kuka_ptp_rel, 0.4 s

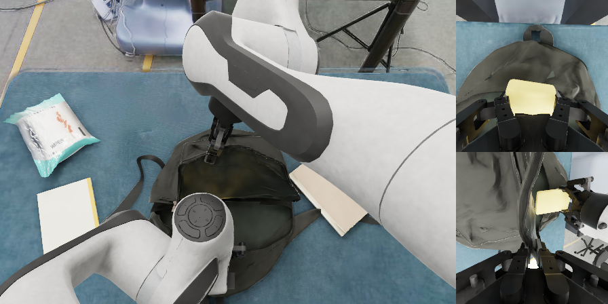R joints -2 19 24 -103 18 102 70, 493 25 247, -42 30 -86, -88 10 46, 8. L joints -56 -4 20 -157 -2 150 100, 306 21 100, -6 -1 -100, -2 100 0, 54. Camera 242 -20 847, 39 2 -92, 2 -100 -1

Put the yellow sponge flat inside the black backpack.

R: PTP_REL {A1 -0.03, A2 -0.11, A3 0.01, A4 -0.24, A5 0.04, A6 0.12, A7 -0.06}
R: GRIP(0.0)
L: PTP_REL {A1 1.63, A2 6.23, A3 -0.55, A4 3.74, A5 -3.64, A6 3.00, A7 4.41}
L: GRIP(14.3)
